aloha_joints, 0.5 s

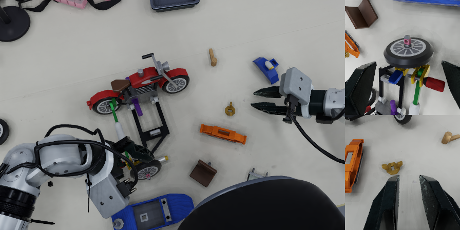R joints -9 -62 17 9 40 0 48, 283 -189 46, 49 72 -49, 83 -55 2, 22. L joints -47 61 -44 2 16 -59 -59, 217 86 61, -10 -53 -84, -11 85 -52, 74. Camera 76 54 684, 33 -10 -94, -28 -96 0
[-0.814, 1.069, -0.759, 0.029, 0.272, -1.027, -1.028, 0.90, -0.165, -1.083, 0.294, 0.162, 0.694, 0.001, 0.837, 0.27]

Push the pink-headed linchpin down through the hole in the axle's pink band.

[-0.814, 1.069, -0.759, 0.029, 0.272, -1.027, -1.028, 0.90, -0.144, -1.077, 0.205, 0.476, 0.737, -0.116, 0.942, 0.28]
